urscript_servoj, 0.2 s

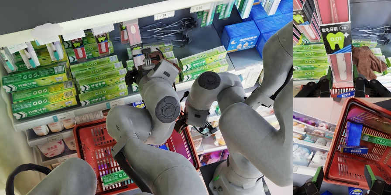R joints 113 -47 -135 -157 -113 153 -115, 273 -213 -76, 2 11 -99, -35 93 9, 84. L joints -149 55 82 -153 -53 177 -25, 401 -60 218, 81 -1 -59, -2 -100 -1, 40. Camera -268 113 1250, 47 -14 -87, -28 -96 0
servoj([1.9758, -0.8134, -2.3579, -2.7358, -1.9754, 2.6715, -2.0097]) # right
rq_move(10) # right
servoj([-2.6031, 0.9645, 1.4348, -2.6698, -0.9281, 3.0937, -0.4350]) # left
rq_move(139) # left

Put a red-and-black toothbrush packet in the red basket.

rq_move(11) # right
servoj([-2.6284, 0.9904, 1.4458, -2.6846, -0.9348, 3.0748, -0.4584]) # left
rq_move(255) # left
